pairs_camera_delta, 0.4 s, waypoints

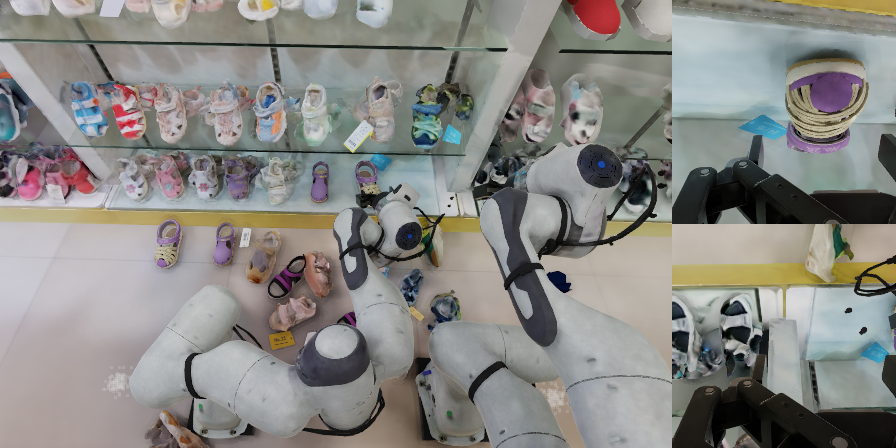R 385 -63 879, 0 7 100, -100 -4 1, 88. L 129 -106 1180, -12 -40 91, -99 12 -8, 87. Camera 1108, 0 -54 -84

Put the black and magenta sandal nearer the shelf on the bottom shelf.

R: position x=+19 y=+1 z=-3 rotation rx=+0.0 ry=+0.2 rz=-0.3 | L: position x=-18 y=+29 z=-61 rotation rx=-1.4 ry=-0.9 rz=-1.1 grip=+1
